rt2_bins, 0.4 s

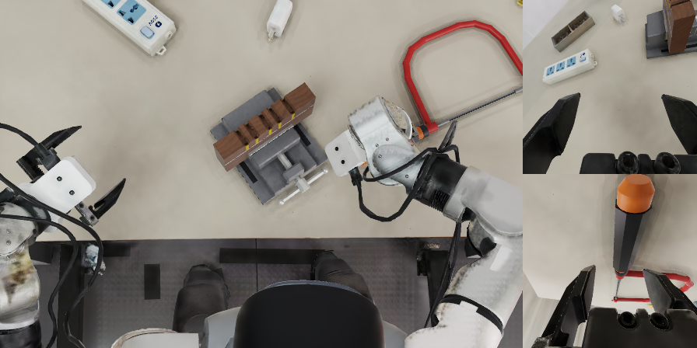R 316 -156 43, 17 -42 -89, 89 45 -4, 50. L 240 252 138, 71 -43 -55, -67 -64 -37, 82. Camera 59 37 934, 21 1 -98, 6 -100 0

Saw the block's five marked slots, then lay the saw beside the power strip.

0 128 127 128 130 128 126 98 128 128 128 128 128 128 0
